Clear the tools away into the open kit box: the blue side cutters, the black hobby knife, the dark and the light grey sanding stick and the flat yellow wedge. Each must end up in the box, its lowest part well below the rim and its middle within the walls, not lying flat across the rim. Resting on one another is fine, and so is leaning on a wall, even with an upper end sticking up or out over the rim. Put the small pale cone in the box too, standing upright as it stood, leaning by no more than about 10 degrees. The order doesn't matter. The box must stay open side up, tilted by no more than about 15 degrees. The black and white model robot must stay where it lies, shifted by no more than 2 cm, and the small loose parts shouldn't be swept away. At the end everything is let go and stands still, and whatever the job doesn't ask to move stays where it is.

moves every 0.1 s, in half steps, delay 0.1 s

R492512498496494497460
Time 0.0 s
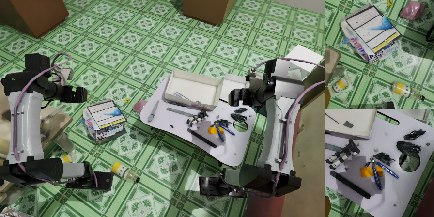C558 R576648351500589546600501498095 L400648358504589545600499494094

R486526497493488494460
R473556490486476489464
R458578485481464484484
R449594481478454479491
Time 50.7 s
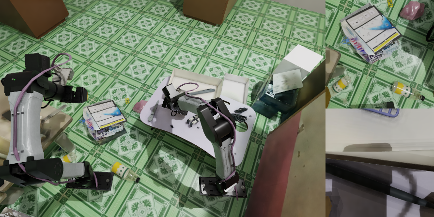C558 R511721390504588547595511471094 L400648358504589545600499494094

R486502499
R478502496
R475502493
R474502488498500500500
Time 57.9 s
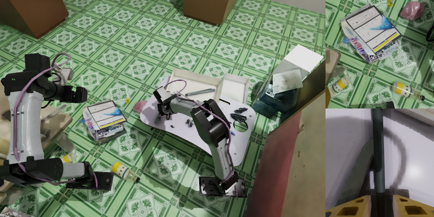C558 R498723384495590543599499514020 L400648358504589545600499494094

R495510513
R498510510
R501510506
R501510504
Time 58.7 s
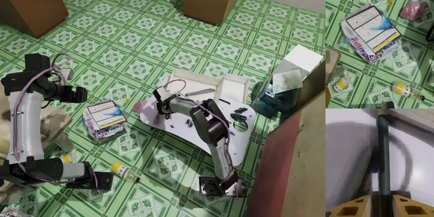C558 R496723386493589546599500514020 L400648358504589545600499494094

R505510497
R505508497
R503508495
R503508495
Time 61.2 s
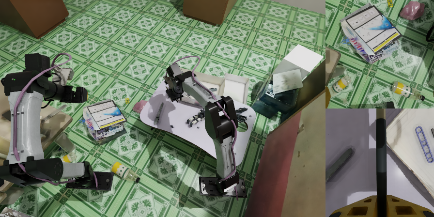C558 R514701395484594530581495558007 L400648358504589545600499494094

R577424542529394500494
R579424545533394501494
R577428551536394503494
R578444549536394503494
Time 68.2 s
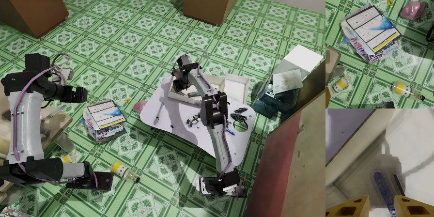C558 R516711415480594528587504549023 L400648358504589545600499494094

R475502501507504497500
R472502498507504497500
R470498498506502499500
R469494500508502500500
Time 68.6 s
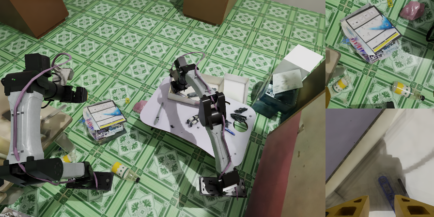C558 R513713413481595526587504548023 L400648358504589545600499494094

R477490503510502500500
R486488507510502500500
R491482512510502500500
R492474517512502500500
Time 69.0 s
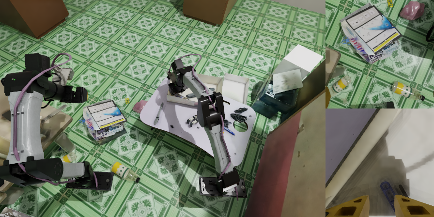C558 R511715412482595525587504548023 L400648358504589545600499494094

R492472517512502500500
R492472517512502500500
R492472517512502500500
R493474515512500500500
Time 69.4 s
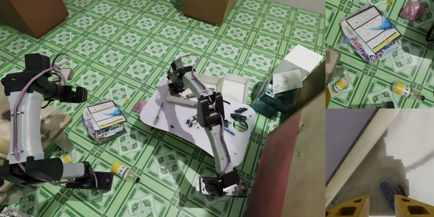C558 R511715412483595526588503548023 L400648358504589545600499494094

R495474513510500502500
R496476509508500502500
R499484504
R500494500
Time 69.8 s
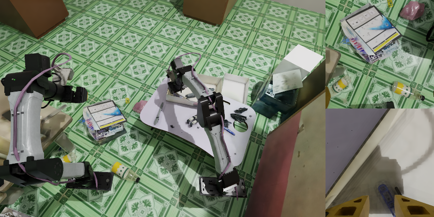C558 R510712414482593531588501548023 L400648358504589545600499494094

hold
R501508496
R501510494
R501510494
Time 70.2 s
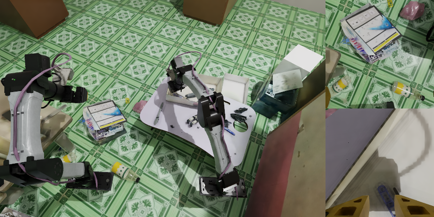C558 R510711415482593532588501548023 L400648358504589545600499494094

R501510494
R501510494
R501508496
R502504498
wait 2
R505490503502500500500
R511478506505500503500
R514448509511500504500
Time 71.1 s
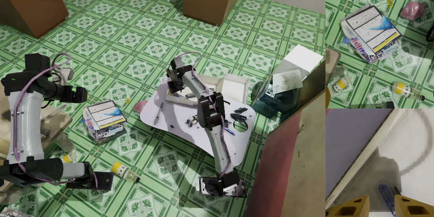C558 R510712414482593531588501548023 L400648358504589545600499494094

R518420514517500508500
R508388512523502509500
R505376507524506511500
R491398482512518511500
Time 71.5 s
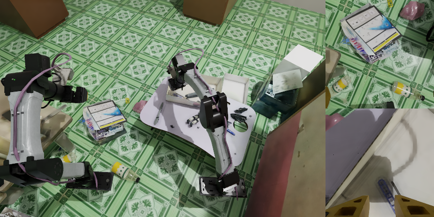C558 R510697414479589539589500546023 L400648358504589545600499494094

R478428459500528512500
R466466438487538512500
R457494422478542510500
R456506415474548507500
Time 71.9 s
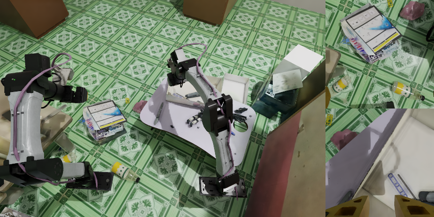C558 R503690405480590539594507533023 L400648358504589545600499494094

R464504419474552507500
R471500421476556505500
R473496421477556503500
R473494421479556502500
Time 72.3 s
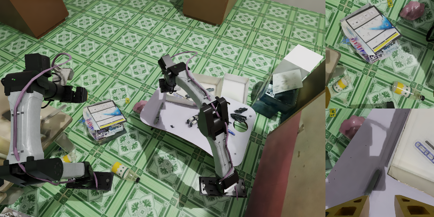C558 R495690392486594531599512509023 L400648358504589545600499494094

R473496421479556502500
R473504423480554500500
R473510425482552496500
R476530430483544492500
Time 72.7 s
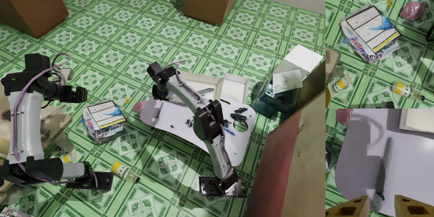C558 R488692379492597523598511486023 L400648358504589545600499494094

R479550434484536490500
R485574442482526486500
R494594450483520482500
R497586465487514485500
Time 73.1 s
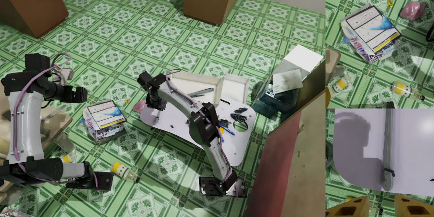C558 R483698370497599517597507475023 L400648358504589545600499494094

R499584475489508485500
R502566490492506488500
R504546499496504491500
R506536501496504491500
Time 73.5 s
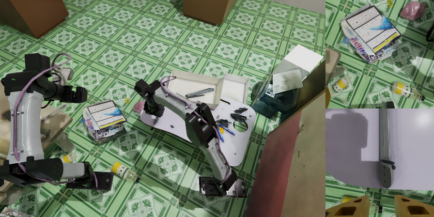C558 R482704367499599514596505472023 L400648358504589545600499494094

R508532500496502491500
R510532500496502491500
R510532500496500491500
R508528500496500491500
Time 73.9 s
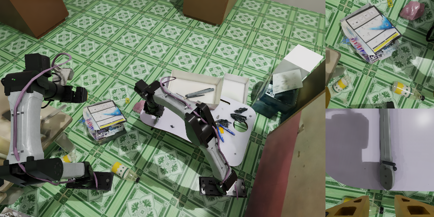C558 R482706367501599513596503471023 L400648358504589545600499494094

R506518499497500493500
R506506499
R504496501
R502494500
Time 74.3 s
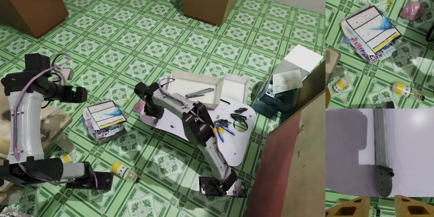C558 R483709367503599512596500471023 L400648358504589545600499494094

R502494500
R500494500
R500494500
R498494502
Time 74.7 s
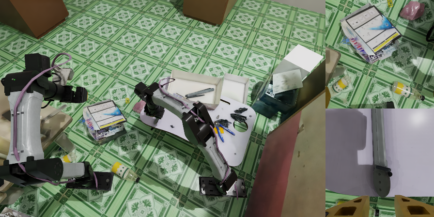C558 R483709367504599512596499471023 L400648358504589545600499494094

R498494502
R498494502
R498494502
R498496502
R492506500498500502521
R484516499495500503521
R478534498489500504512
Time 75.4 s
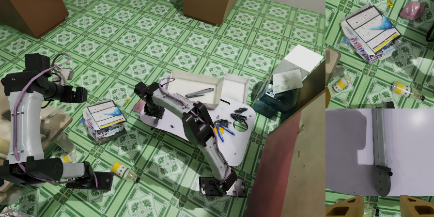C558 R482708368503599513596501471043 L400648358504589545600499494094

R475558491483500503500
R478566487483500503500
R485560485485500501500
R488544487491500504500
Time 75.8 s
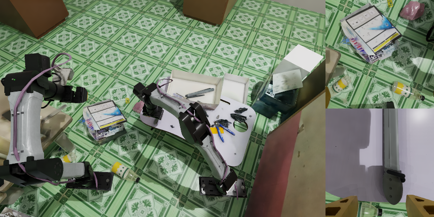C558 R480714368502600507596500471043 L400648358504589545600499494094

R489540492493500503500
R492546490493500503500
R494548491494502501500
R497546487494500501500
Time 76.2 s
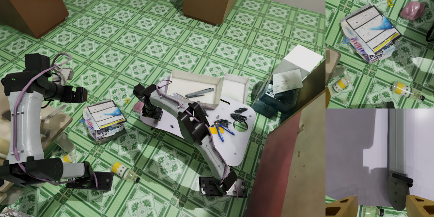C558 R479717368501600508596501471043 L400648358504589545600499494094

R498538489494500501500
R499532487494500501500
R496526489494500501500
R498526489494500499500
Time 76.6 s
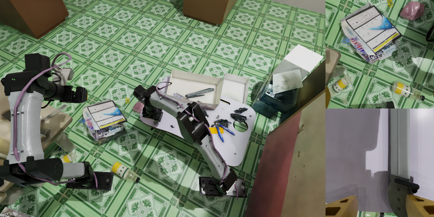C558 R479718368501600508596501471044 L400648358504589545600499494094

R499524487492500498500
R499524487494500499500
R500520490
R501512494
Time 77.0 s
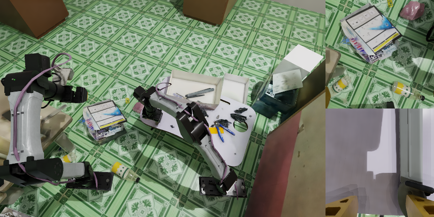C558 R479721366501600505596500471044 L400648358504589545600499494094

hold
R500498502
R499496504
R500496502
